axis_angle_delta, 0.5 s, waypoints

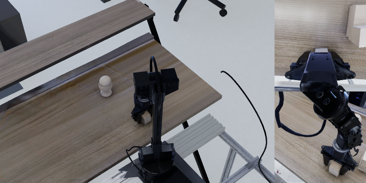R 188 -101 25, 0 0 -100, 4 -100 0, 42. Camera -451 414 1032, 54 -41 -73, -61 -79 0

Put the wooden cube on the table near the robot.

position: -0.2 0.0 1.4; rotation: -0.08 0.07 0.99 0.4; gripper: 5.6
